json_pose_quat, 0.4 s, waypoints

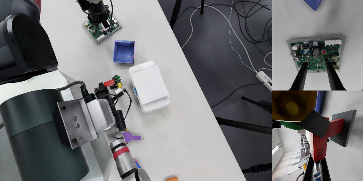R 74 190 85, 9 90 -43, -4 -43 -90, 13. L 214 547 69, 1 -1 -100, -99 -17 -1, 47. Camera 182 -23 918, 6 14 -99, 91 -40 0
{"right": {"position": [0.074, 0.190, 0.085], "rotation": [0.532, -0.845, 0.042, -0.025], "gripper": 0.013}, "left": {"position": [0.214, 0.547, 0.069], "rotation": [0.000, 0.764, -0.645, 0.009], "gripper": 0.047}}

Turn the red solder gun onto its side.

{"right": {"position": [0.042, 0.201, 0.108], "rotation": [0.554, -0.820, -0.140, -0.045], "gripper": 0.000}, "left": {"gripper": 0.048}}
